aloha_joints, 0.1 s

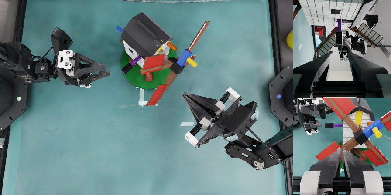R joints 35 6 44 -90 74 138, -30 -96 182, 68 72 -17, 73 -69 0, 0. L joints 20 18 71 20 -97 -95, 50 115 139, 0 -99 12, 8 12 99, 26. Camera -165 -11 786, 22 2 -98, 1 -100 -2
[0.355, 0.315, 1.242, 0.358, -1.697, -1.663, 0.38, 0.611, 0.099, 0.763, -1.579, 1.291, 2.403, 0.00]

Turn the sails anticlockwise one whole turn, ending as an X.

[0.357, 0.315, 1.242, 0.355, -1.695, -1.665, 0.39, 0.636, 0.093, 0.766, -1.560, 1.307, 2.400, 0.48]
